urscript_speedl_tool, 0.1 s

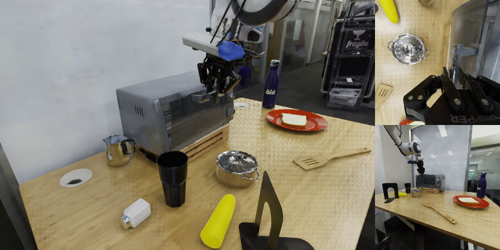R 69 182 600, -16 97 15, -73 -23 65, 26. Camera 411, -1 41 91, 100 3 0

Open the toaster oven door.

speedl(in_tool([-0.003, -0.127, 0.058, -0.20, 0.00, 0.00]), a=5)
rq_move(177)
